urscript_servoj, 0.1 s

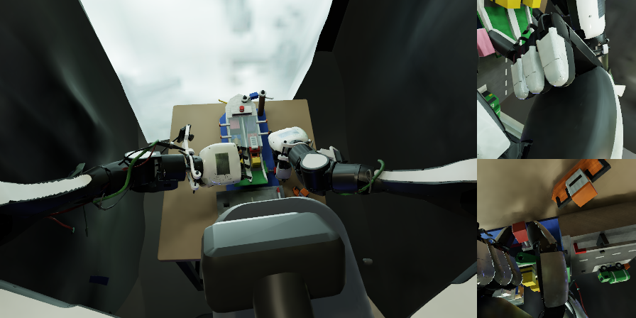R joints -27 -69 50 -82 -48 32, 417 -92 23, -11 56 -82, -99 -5 10, 17, tips 44 94 64, 45 51 70, 22 75 5, 35 74 -9, 46 75 -28. L joints 33 -57 55 66 -36 38, 379 56 68, -22 -19 -96, 10 -98 17, 13, tips 40 -93 70, 39 -52 72, 22 -73 14, 35 -74 -2, 50 -73 -16. Camera 22 43 765, 51 -3 -86, -4 -100 1
servoj([-0.4722, -1.2028, 0.8642, -1.4285, -0.8360, 0.5553]) # right
rq_move(210) # right
set_thumb([0.044, 0.094, 0.064]) # right
set_index([0.045, 0.051, 0.070]) # right
set_middle([0.022, 0.075, 0.005]) # right
set_ring([0.035, 0.074, -0.009]) # right
set_little([0.046, 0.075, -0.028]) # right
servoj([0.5812, -0.9967, 0.9634, 1.1596, -0.6220, 0.6658]) # left
rq_move(219) # left
set_thumb([0.040, -0.093, 0.070]) # left
set_index([0.039, -0.052, 0.072]) # left
set_middle([0.022, -0.073, 0.014]) # left
set_ring([0.035, -0.074, -0.002]) # left
set_little([0.050, -0.073, -0.016]) # left

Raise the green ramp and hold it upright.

rq_move(255) # right
servoj([0.5168, -1.0369, 1.0807, 1.3051, -0.7073, 0.3577]) # left
rq_move(255) # left
